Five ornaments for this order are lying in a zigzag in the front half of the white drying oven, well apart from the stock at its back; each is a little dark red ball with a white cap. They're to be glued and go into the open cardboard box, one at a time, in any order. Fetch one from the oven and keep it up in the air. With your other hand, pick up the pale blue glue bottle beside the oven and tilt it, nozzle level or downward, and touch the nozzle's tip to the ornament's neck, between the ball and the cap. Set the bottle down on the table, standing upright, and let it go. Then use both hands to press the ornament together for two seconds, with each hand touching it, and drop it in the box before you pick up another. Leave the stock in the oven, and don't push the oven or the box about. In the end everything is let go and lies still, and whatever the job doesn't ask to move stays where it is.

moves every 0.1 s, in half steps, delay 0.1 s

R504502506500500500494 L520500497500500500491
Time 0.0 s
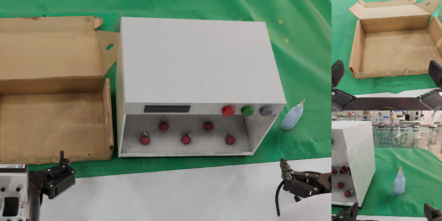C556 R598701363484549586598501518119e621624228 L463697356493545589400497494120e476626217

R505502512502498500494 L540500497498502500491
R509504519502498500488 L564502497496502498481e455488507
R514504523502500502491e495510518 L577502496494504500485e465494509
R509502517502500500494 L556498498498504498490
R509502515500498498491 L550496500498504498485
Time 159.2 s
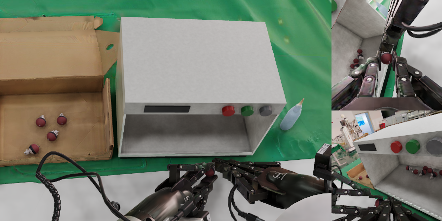C556 R550695350426544551566530569000e629627246 L549691346560543567468436570018e450622247

R494498496
R494498496
R494498496
R494498496
R494498496
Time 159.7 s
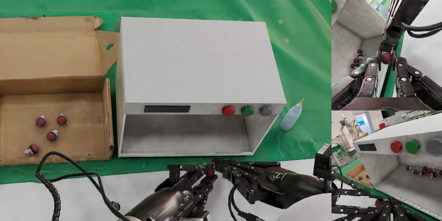C556 R550695350426544551566530569000e629627246 L549691346560543567468436570018e450622247

R500500502
R505504508
R513506515 L482498501496494498490
R520508522 L464496503494488496490
R533502518502502498514 L442496504492482495490
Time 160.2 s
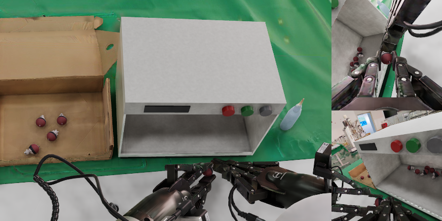C556 R550696350425543549564531570000e629628247 L547691347559544568465438570018e449621246

R543496513502504498505 L430496503488478493490
R537498509 L444496500492484495490
R538500505502508496500 L444494502494484496490
R544500505504510494506 L434494501490478493490
R538500505504508494507 L444496502492482495490
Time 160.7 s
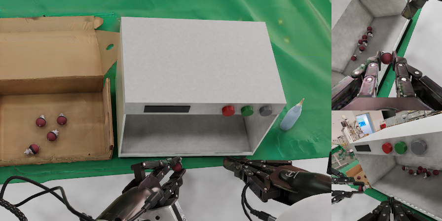C556 R556695351426543551565530570002e631627247 L533691348550546573452445568018e445617242

R540500507506510494510 L448494500492484495490
R544498507506514494508 L434496501491478491490
R536502505504512496505 L448494502494484496490
R534500504504510496507 L450496500494484496490
R542500505504512494506 L437494505493478491490
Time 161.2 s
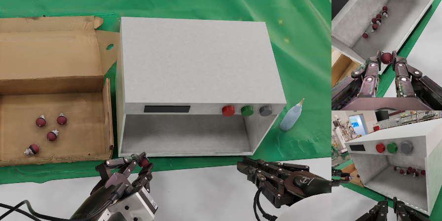C556 R563695351431543558571524566012e631625240 L518690348540549578437453562018e441612239

R534500506504510496500 L454498503494486496490
R532500504504510496507 L456496505494486496490
R540500505504514494506 L439496508493478491490
R544502503505516492510 L431494513493474491490e493486489
R544500503505514492507 L435496513493476491490
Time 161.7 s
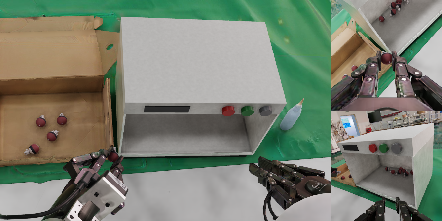C556 R571695350438543565577519561023e629624234 L502689350528552581423463551018e438607238

R542500503504512494509 L441496518495476492490
R542500505504514494506 L440498522495476492490
R542502505505514492509 L450498528495478490490
R540500503505512492506 L453498537497478492490
R540500503504512494508 L461502541497480492490
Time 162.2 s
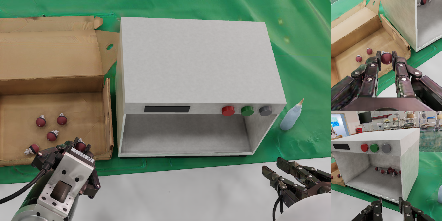C556 R578694350446543572583512554036e625622227 L487690355514556582410473534018e437606239

R538502503504512494506 L471506542497482492490
R538502503502512494507 L475510542498484494490
R538502503502512494505 L481514539498486496490
R536500503502510494507 L483520535498488496490
R534502502502510494505 L486522533498488496490
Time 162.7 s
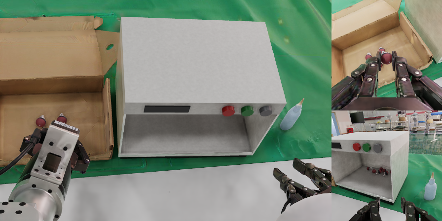C556 R585694350454543577587507548046e621621223 L479693365506558582404480521018e439611245

R534500504502510494506 L490526525498492496490
R532502502500510496500 L494526522500494498490
R530502502502510494505 L495526518
R528502502502508494500 L497524518500496500490
R522502502500506498500 L495514512
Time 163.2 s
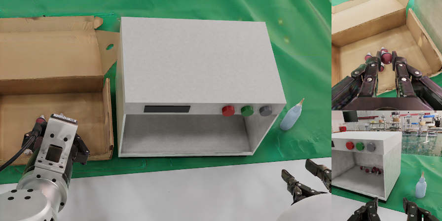C556 R589694349460543581590503543054e618620220 L478700370502558581403482515018e444617248

R524500504500506496500 L499512510
R524502504500506496500 L499514510500500498490
R522502502500506496500 L499510508
R520502501500506496500 L495508508
R520502501500506496500 L499508508
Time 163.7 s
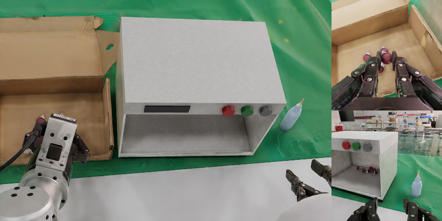C556 R592694349463543582591502540055e617620219 L477704372502559581402483514018e447619250

R520502501 L499510508500498500490
R522502502500504496506 L499510508
R522502502502504496506 L497510508
R520504503 L498506506
R514506501 L498500504500498500527
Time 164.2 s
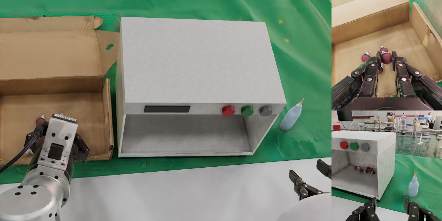C556 R593693349465543583592500539060e615620218 L477706374501559581402483513018e448621251

R514502503 L500498502500498500527
R512500505 L502500500500500500521
R512500505 L504500500500502500507
R510502503
R506502502
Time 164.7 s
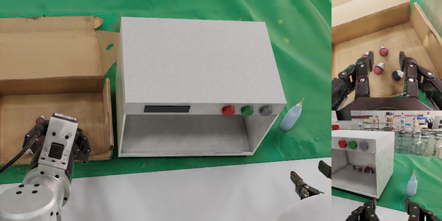C556 R595694349466543583592500538060e615620218 L477706374501559581402484513043e449621251

hold
hold
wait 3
L501484492
L501470482
L504458474
